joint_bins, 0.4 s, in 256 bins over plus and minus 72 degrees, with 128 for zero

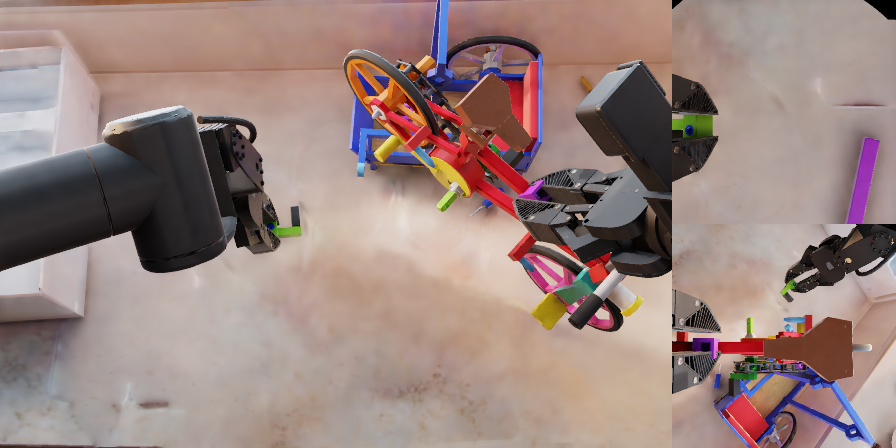R joints 86 -104 -97 -134 -111 56 -21, 398 -145 287, 39 43 -81, 74 -67 0, 18. L joints -81 37 -102 -99 -141 -57 35, 445 141 51, 2 -15 -99, 99 11 0, 22. Camera 159 0 909, 32 6 -94, 2 -100 -6

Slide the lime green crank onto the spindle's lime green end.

128 128 128 128 128 128 128 0 157 128 173 127 172 89 70 0
